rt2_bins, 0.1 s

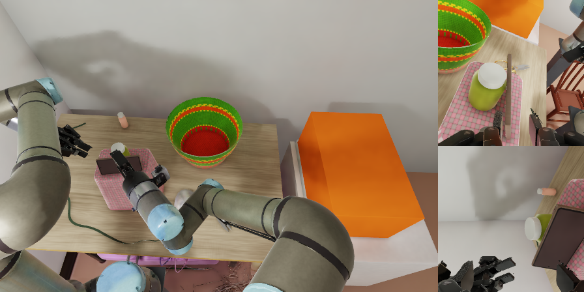R 318 307 400, 71 62 -33, -24 -22 -94, 88. L 386 455 356, -11 -74 -67, -93 -15 33, 32. Camera -102 4 1124, 57 0 -82, 3 -100 2

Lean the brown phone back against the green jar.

0 128 128 129 128 128 128 1 128 128 129 128 128 128 163
